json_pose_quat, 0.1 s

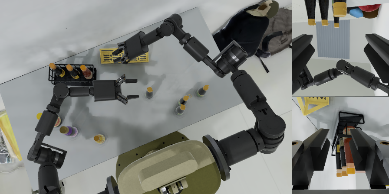R 583 -9 177, 16 66 -73, -98 22 -2, 26. L 394 -38 197, -28 -93 -24, 96 -29 0, 62. Camera 121 34 1503, 17 -7 -98, -39 -92 0
{"right": {"position": [0.583, -0.009, 0.177], "rotation": [0.291, -0.585, 0.724, 0.220], "gripper": 0.026}, "left": {"position": [0.394, -0.038, 0.197], "rotation": [0.368, 0.634, 0.468, -0.494], "gripper": 0.062}}

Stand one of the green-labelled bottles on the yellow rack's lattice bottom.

{"right": {"gripper": 0.055}, "left": {"position": [0.394, -0.025, 0.203], "rotation": [0.366, 0.630, 0.470, -0.498], "gripper": 0.063}}
